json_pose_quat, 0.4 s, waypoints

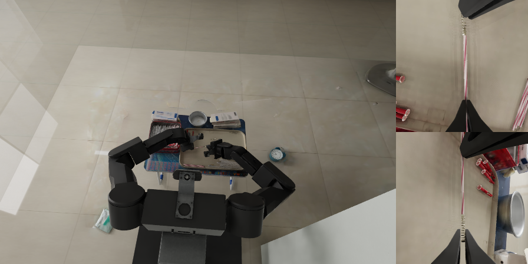R 460 -76 51, 46 65 -60, 68 18 71, 5. L 442 23 53, 9 -33 -94, -97 -25 0, 1. Camera -180 -43 1248, 52 2 -85, 7 -100 1
{"right": {"position": [0.460, -0.076, 0.051], "rotation": [0.034, 0.461, 0.768, 0.443], "gripper": 0.005}, "left": {"position": [0.442, 0.023, 0.053], "rotation": [0.105, 0.778, -0.604, 0.137], "gripper": 0.001}}

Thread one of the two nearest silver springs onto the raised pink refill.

{"right": {"position": [0.460, -0.080, 0.050], "rotation": [0.037, 0.463, 0.768, 0.441], "gripper": 0.000}, "left": {"position": [0.442, 0.020, 0.054], "rotation": [0.107, 0.777, -0.604, 0.138], "gripper": 0.000}}
